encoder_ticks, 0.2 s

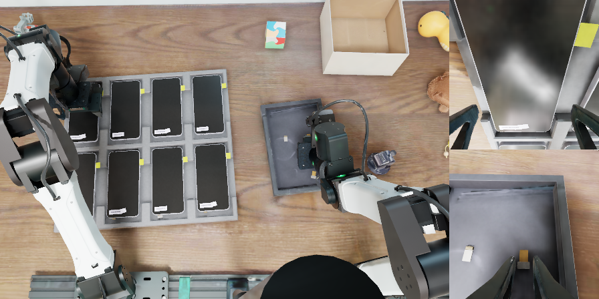R joints 14 93 25 22 5 6, 343 -184 23, 69 7 -72, 11 -99 1, 19. L joints 17 137 114 -74 -1 14, 409 385 36, -12 -1 -99, 6 -100 0, 92. Camera 18 15 885, 33 1 -94, 0 -100 -2
2209,3102,2334,2293,2107,2111,19,2239,3606,3346,1201,2031,2212,92

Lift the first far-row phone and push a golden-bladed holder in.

2212,3107,2324,2306,2108,2112,20,2242,3610,3353,1201,2035,2215,92
